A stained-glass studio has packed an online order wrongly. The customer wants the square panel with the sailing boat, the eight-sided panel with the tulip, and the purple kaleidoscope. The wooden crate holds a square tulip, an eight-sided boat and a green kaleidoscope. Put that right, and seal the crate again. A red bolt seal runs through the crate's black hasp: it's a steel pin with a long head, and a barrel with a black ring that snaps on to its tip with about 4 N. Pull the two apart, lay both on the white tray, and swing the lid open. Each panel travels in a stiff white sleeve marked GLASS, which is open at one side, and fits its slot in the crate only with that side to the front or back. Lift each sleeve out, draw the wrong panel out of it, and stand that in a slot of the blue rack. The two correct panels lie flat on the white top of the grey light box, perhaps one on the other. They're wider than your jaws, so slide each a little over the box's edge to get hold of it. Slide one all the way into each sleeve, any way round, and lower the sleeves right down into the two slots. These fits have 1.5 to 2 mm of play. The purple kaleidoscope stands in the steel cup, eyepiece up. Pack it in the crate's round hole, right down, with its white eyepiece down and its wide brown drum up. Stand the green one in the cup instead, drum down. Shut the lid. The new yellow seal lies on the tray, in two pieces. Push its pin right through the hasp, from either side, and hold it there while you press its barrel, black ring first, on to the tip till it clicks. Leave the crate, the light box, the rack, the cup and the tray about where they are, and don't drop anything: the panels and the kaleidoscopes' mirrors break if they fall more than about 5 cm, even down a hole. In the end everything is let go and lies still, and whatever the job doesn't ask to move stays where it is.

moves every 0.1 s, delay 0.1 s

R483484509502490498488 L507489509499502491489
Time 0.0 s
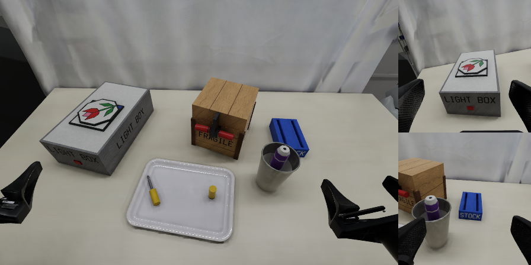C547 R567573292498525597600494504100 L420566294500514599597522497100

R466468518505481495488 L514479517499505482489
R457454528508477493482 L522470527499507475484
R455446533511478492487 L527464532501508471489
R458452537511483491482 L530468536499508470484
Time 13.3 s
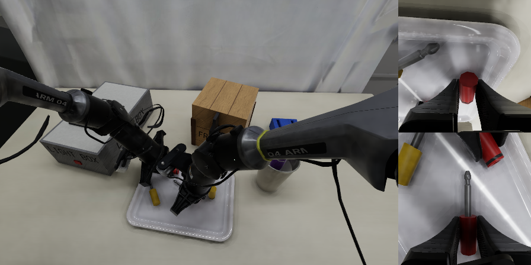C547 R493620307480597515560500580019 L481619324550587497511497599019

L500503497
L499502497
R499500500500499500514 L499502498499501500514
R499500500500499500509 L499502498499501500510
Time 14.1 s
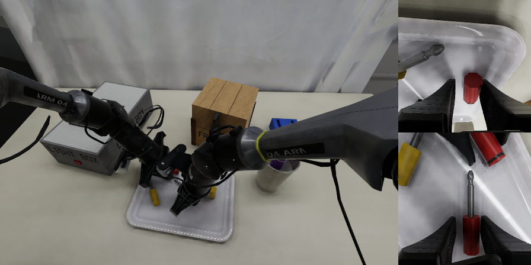C547 R493621307480597514561500580028 L481620323550586495511499599028

R503478500 L494482501501501501500
R507457498 L488462501
R521444503499503502505 L489460496507510506500
R534442510498505503505 L492460498514518508500
R546447513497507505510 L496469498519526511500
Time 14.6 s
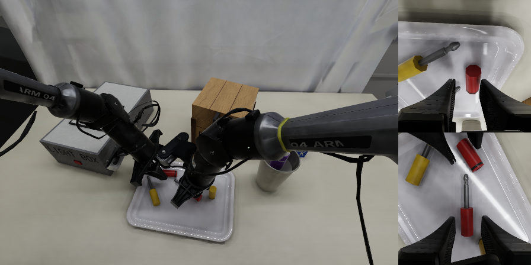C547 R496609308479597515562501578031 L477614320546589492518500598028

R551451512498507506508 L500474497522531512500
R551453505499506507511 L503474500524533513500
R551457498499505508508 L504473504525534512500
R548462492500504509505 L508471511527534511500
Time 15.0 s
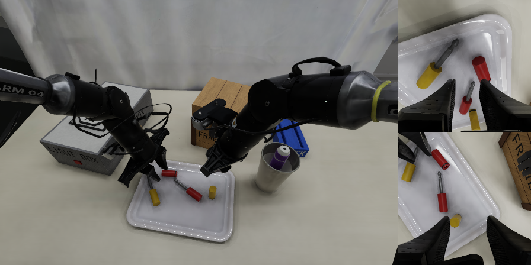C547 R511592314472594518569507572044 L475610316529595494551490586028

R546466489502503511500 L511469516528535511500
R545473487505502512500 L517466522529535510500
R544478486508502513500 L521463527530534508500
R545488487513504514500 L528460531531534507500
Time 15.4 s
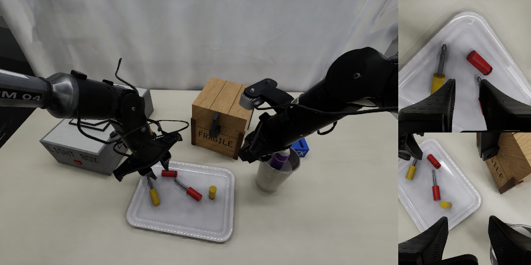C547 R528579312460588526572513568047 L477606316513599508584485551028

R546496489517507514500 L533459533531534506500
R553507491524513509500 L540456535532534505500
R560513495529519504500 L545454536532535505500
R542510498522515501500 L551452533532534504500
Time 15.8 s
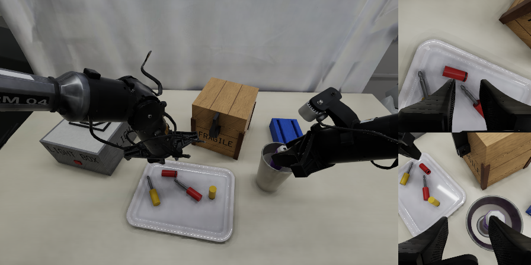C547 R543579309454576545578510562047 L483600323509596527598486517028

R521504500512508499500 L556450530532534504500
R504499500505502500500 L561447524532534504500
L565444520532534503500
R499501498 L549454514523523500500
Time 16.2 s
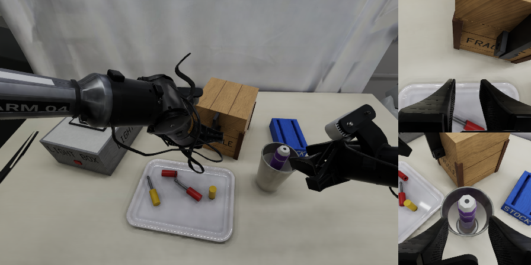C547 R551580310459568561584501555047 L498592330515586549597497476028

R499501498 L531465509514513497500
R499501498 L517474507507505495500
L513477505505503494500
L513477505505502494500
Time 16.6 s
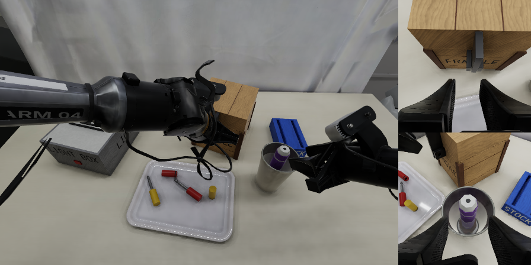C547 R551581309459568561583501555047 L505588331519581556592504462028

L512476505504502493500
L511479504504502494500
L508484502503501496500
L504490500501500497500
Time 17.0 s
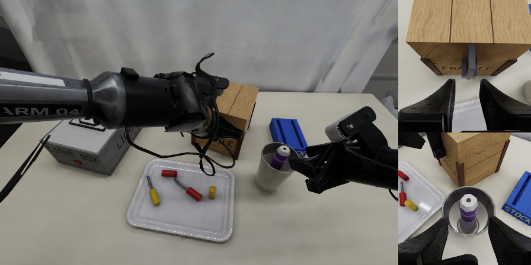C547 R551581309459568561583501555047 L507584333523578558592502461028

L501495500
hold
hold
hold
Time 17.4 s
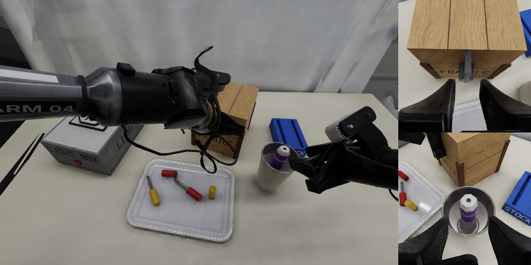C547 R551581309459568561583501555047 L508582333524577559592501461028

hold
L504509508
L507518516501500500500
L509523519
L506526519
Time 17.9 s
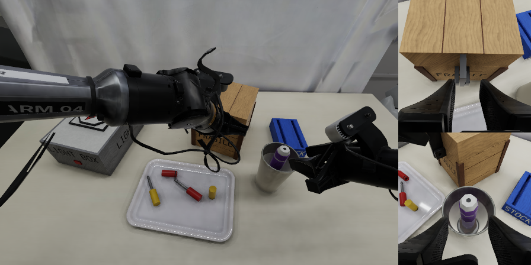C547 R551581309459568561583501555047 L510584334526577559591500460028

L502519515
L500512510
L499507506
L499505504
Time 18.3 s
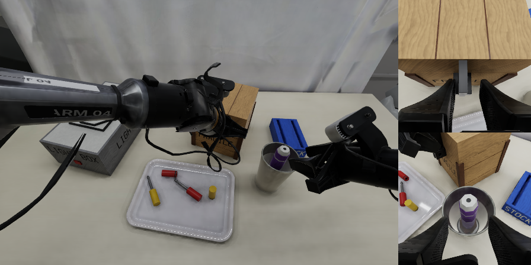C547 R551581309459568561583501555047 L512589338526577559591500459028

L498505504500499500495
L498505503500499500495
L498504503500499500493
L498504501499499501493
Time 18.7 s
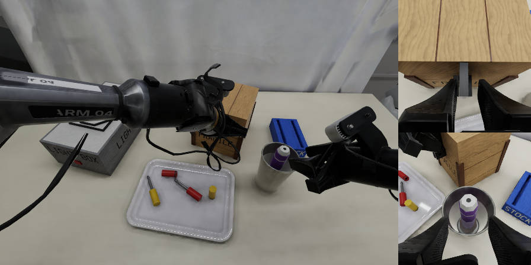C547 R551581309459568561583501555047 L512589339526576559591500460023

L499502500499500501493
L499501500500500500493
L499500500500500500493
L500500499500500500494
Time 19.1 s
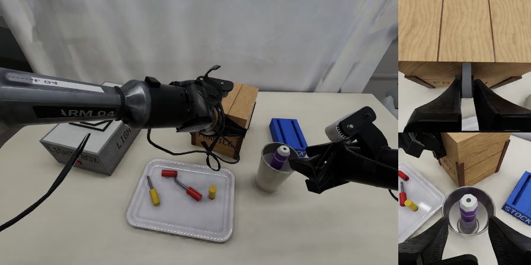C547 R551581309459568561583501555047 L511590339525577559592500460013

L500500499500500500495
L500500499500500500495
L500500499500500500495
L500500499500500500495
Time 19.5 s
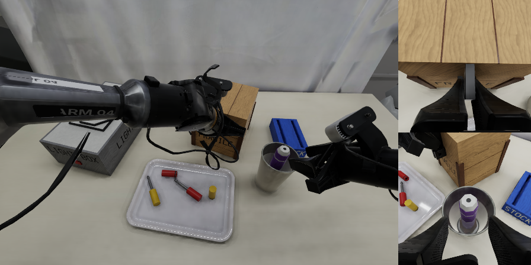C547 R551581309459568561583501555047 L511590340525577559592500461008

L500492499502500500506
L500483499504500499500
L501472502507500497500
L502460505509500496500
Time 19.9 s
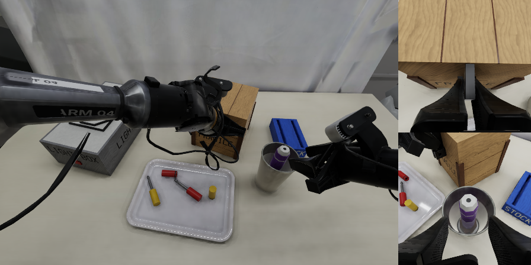C547 R551581309459568561583501555047 L511590340525576560592501461008

L504450510511500495500
L506442514513500494500
L508439519514500494500
L509435524516500493500
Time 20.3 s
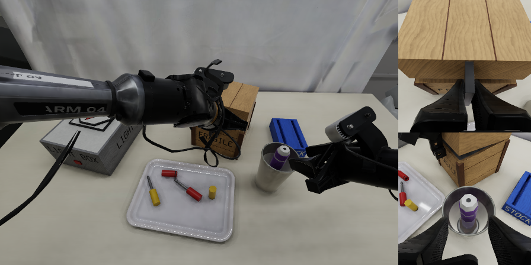C547 R551581309459568561583501555047 L511583341526572564592501461008

L513434528517501492500
L514436532517502491500
L515441535516502492500
L515448536516502493500
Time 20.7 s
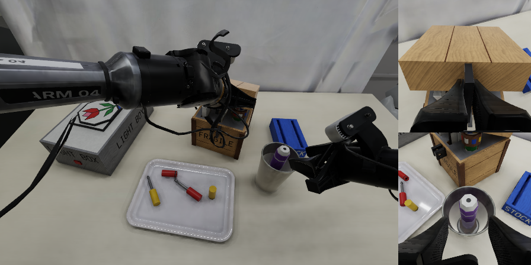C547 R551581309459568561583501555047 L515569348529562573593501462008

L515456536514502494500
L515463535513502495500
L515468534512502496500
L515473533511502496500
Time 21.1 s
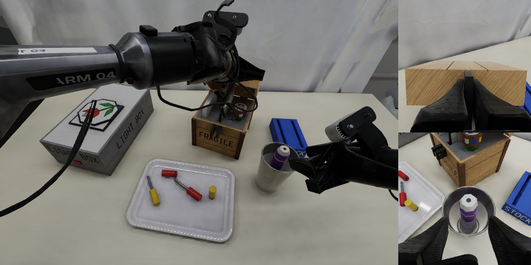C547 R551581309459568561583501555047 L519558358532551580593500462008

L511481523508502497500
L507488513505502498500
L505492506503502499500
L504493504503502499500
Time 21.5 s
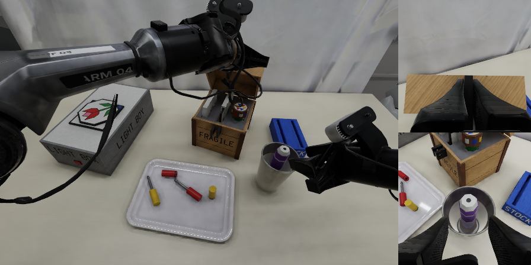C547 R551581309459568561583501555047 L522554364533546582593500463008

L504493504503502499514
L504494504503502499512
L502495502502502500507
L499499501
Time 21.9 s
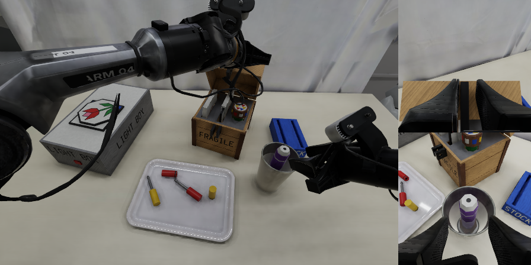C547 R551581309459568561583501555047 L523552365536544583592500460020

L497501501
L498501500
L494510488498499500500
L490519476496499501500
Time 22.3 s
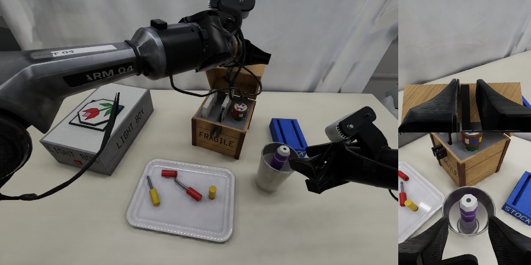C547 R551581309459568561583501555047 L523552365536543583592501460020

L486525467495499501500
L488524462496500501500
L488523461497501500500
L489523461497501500500
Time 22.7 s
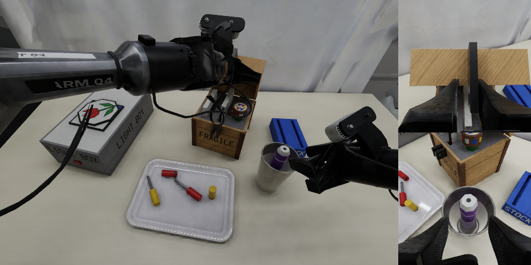C547 R551581309459568561583501555047 L517560357533548581592502461020

L493514473
L497506485
L500499493
L501498495
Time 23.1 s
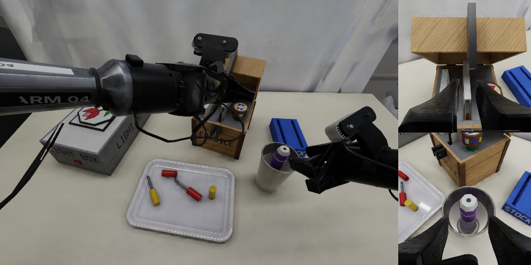C547 R551581309459568561583501555047 L514565350533550580592502461020

L501499495500500499495
L501499495500500500495
L501499495500500500493
L500500497500500500494
